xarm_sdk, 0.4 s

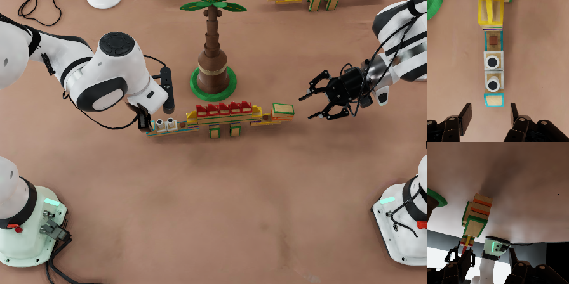R 259 -251 144, -26 85 -46, -89 -40 -22, 55. L 241 203 112, 0 0 -100, -99 -14 0, 55. Camera -236 -6 1048, 40 2 -92, 0 -100 -2
right.set_servo_cartesian([258.7, -250.9, 143.9, -154.7, 59.5, -44.0])
right.set_gripper_position(526)
left.set_servo_cartesian([240.5, 202.7, 111.7, 180.0, 0.0, -82.1])
left.set_gripper_position(522)

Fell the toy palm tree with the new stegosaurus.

right.set_servo_cartesian([281.9, -253.8, 124.3, -175.6, 69.0, -77.3])
right.set_gripper_position(524)
left.set_gripper_position(519)
